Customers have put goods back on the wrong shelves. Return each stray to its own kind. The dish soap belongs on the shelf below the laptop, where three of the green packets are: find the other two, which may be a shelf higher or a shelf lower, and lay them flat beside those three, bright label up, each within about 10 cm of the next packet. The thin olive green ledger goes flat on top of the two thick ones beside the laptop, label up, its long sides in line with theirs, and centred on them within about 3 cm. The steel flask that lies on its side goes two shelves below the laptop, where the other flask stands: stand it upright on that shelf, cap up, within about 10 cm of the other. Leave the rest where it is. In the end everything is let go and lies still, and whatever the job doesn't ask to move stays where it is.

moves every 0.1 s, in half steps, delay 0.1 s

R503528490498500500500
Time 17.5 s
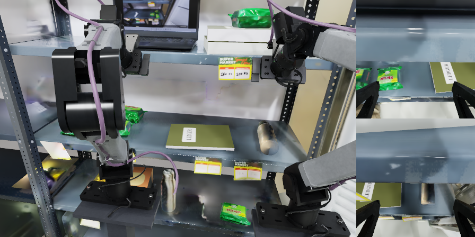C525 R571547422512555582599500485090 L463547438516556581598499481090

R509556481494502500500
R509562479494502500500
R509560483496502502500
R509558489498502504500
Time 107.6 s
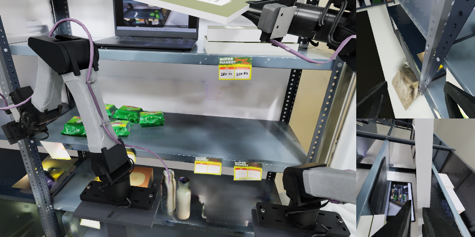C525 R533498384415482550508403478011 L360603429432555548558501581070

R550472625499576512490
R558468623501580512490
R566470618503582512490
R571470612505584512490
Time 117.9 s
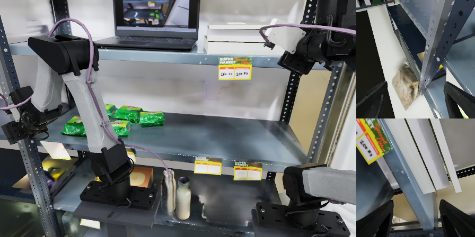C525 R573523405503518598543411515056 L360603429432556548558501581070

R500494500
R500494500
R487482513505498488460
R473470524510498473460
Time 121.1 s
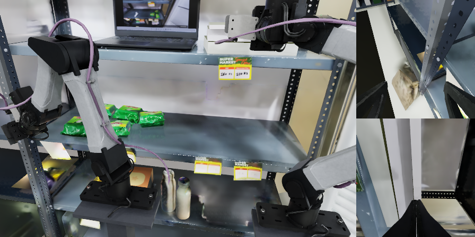C525 R555510420509503600500400503000 L360603429432556548558501581070

R501502510
R501502518
R504502528
R498504532
R496502530
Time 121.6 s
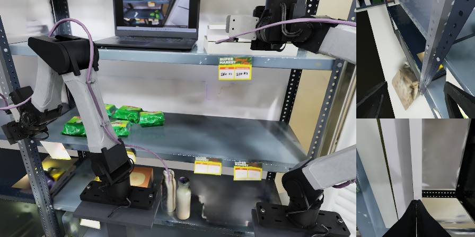C525 R557511423511503599500400503000 L360603429432556548558501581070

R494498526
R494494524
R496494524
R496494526
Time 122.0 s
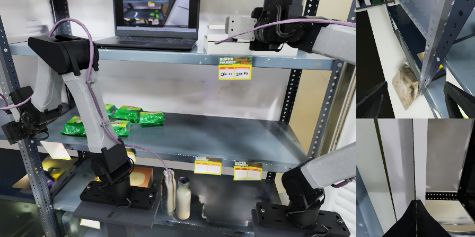C525 R557511427510503599500400503000 L360603429432556548558501581070

R496494528
R495496520
R495496512
R493498488
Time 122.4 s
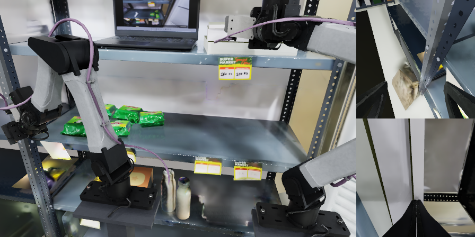C525 R557511430510503599501400503000 L360603429432556548558501581070

R494500470
R501508452496500504540
R510514435495500508540
R526528430489502517539
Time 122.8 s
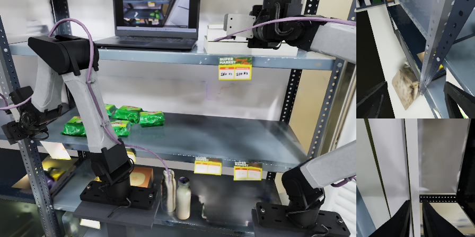C525 R556508422506501600505400500042 L360603429432556548558501581070

R536544436483504521515
R541556447480504525508
R537560456478502525500
R532558466477500523500
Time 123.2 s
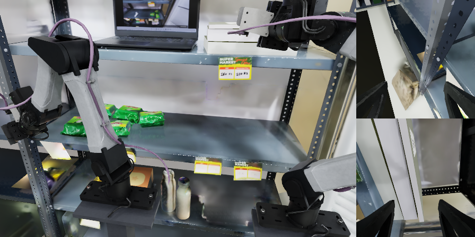C525 R563510412506504600519402503053 L360603429432556548558501581070

R517552481481498515500
R513546483483498513500
R511538483485496513500
R513534483487498513500
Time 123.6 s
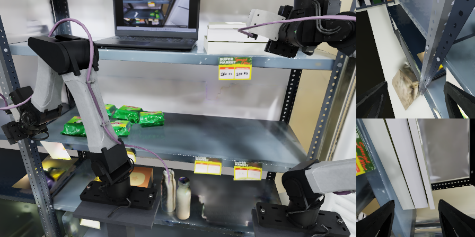C525 R566514410506510599526404508053 L360603429432556548558501581070

R513530483489498513500
R507526484489496513500
R509526485489496513500
R509524485491496513500
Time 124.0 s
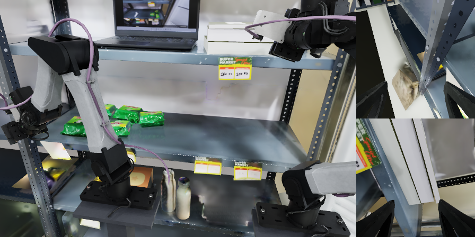C525 R568516408505513599530405511053 L360603429432556548558501581070

R507520486493496510500
R499516488493496508500
R495516492492496505500
R498516496494498502500
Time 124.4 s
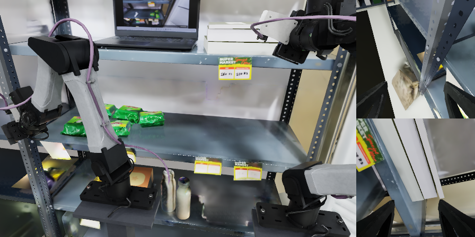C525 R569517407504515599534407513053 L360603429432556548558501581070

R500512496
R500510496
R500510496
R502510496
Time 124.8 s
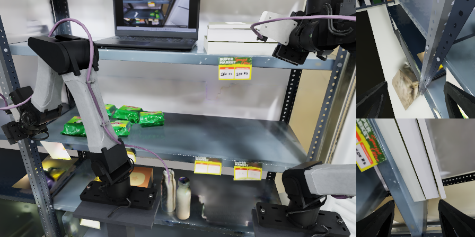C525 R569517406503516599534407514053 L360603429432556548558501581070

R500508498
R500506500
R498506500
R498504500
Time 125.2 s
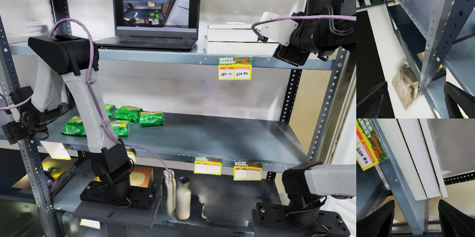C525 R569518406503516599535407514053 L360603429432556548558501581070

hold
hold
hold
hold
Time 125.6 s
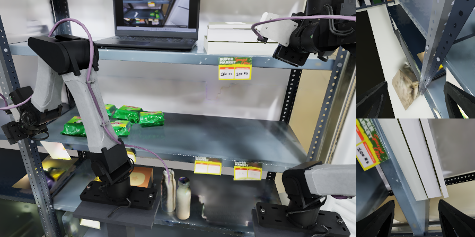C525 R568518406503517599535407515053 L360603429432556548558501581070

hold
hold
hold
hold
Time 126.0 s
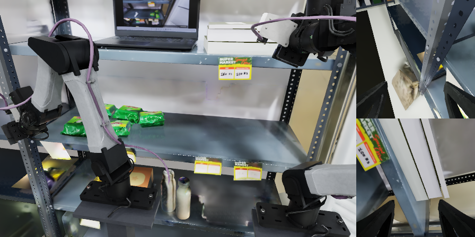C525 R568518406502517599535407515053 L360603429432556548558501581070

hold
hold
hold
hold
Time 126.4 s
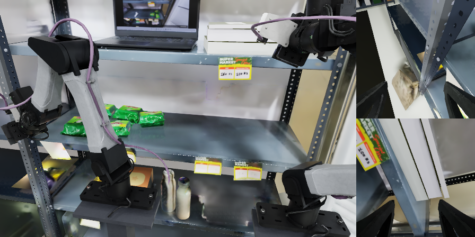C525 R568518406502517599535407515053 L360603429432556548558501581070

hold
